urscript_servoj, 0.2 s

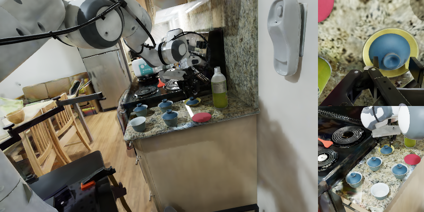R joints 17 63 11 -62 -16 129 20, 728 317 49, 9 1 -100, -17 99 0, 50. Camera 229 -386 393, 36 85 -38, 85 -47 -23
servoj([0.2931, 1.1011, 0.2006, -1.0769, -0.2807, 2.2529, 0.3474])
rq_move(110)

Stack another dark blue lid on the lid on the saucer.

servoj([0.3196, 0.9518, 0.2053, -1.2391, -0.2777, 2.2556, 0.4068])
rq_move(111)
